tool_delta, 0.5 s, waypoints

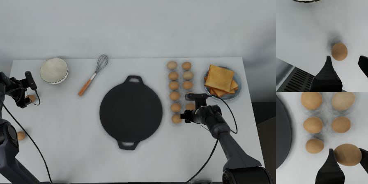R 232 915 240, 0 98 21, 100 0 0, 50. L -526 917 339, -4 99 10, 46 11 -88, 59. Camera 985, -1 93 36, 100 1 0

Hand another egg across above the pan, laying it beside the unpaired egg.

R496502521500500500495 L499500519497500499501
